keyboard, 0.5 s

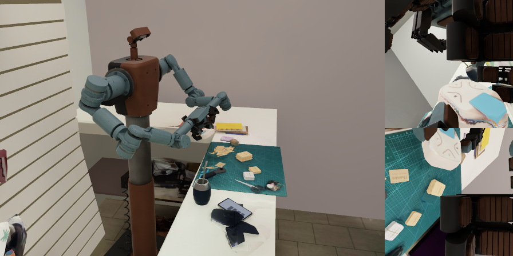R 78 631 1771, 48 86 19, -77 52 -38, 114, tips -76 -53 121, -110 -180 110, -86 -194 105, -14 -81 61, 6 -92 53. L 76 682 1813, 54 -7 -84, -82 17 -55, 48, tips -68 74 106, -87 150 116, -51 131 110, -12 82 61, 8 92 53. Camera 855, 0 34 94, 100 0 0

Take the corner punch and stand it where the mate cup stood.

R> a2 f6 w1 k1 q1 L> x6
